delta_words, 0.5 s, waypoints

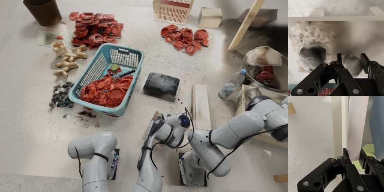R 1031 967 293, 5 98 -21, 36 18 91, 24. L 105 1019 370, -26 94 23, -46 9 -88, 40. Camera 1167, -1 85 53, 100 1 0

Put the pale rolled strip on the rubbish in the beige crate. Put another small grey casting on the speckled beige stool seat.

R right 10 up 6 away 15 tipnear 1 ccw 3 close 24 L right 3 down 4 near 5 tipnear 1 close 39
